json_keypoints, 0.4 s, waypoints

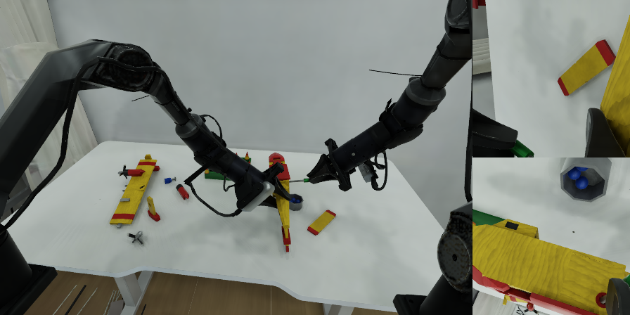R 351 -201 138, 18 61 -77, -95 -9 -29, 9. L 301 -120 98, 3 -79 -61, -5 61 -79, 30. Camera -175 -57 511, 85 9 -52, 11 -99 0
{"right": {"points": [329.7, -273.7, 230.6, 364.9, -199.5, 142.0, 337.1, -202.2, 133.5]}, "left": {"points": [297.3, -25.1, 171.7, 299.4, -104.5, 78.3, 301.8, -135.2, 117.8]}}

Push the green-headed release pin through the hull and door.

{"right": {"points": [330.0, -257.3, 227.2, 363.0, -182.5, 138.4, 338.1, -184.8, 131.0]}, "left": {"points": [297.5, -25.1, 172.5, 300.6, -113.8, 91.1, 301.5, -126.1, 106.9]}}
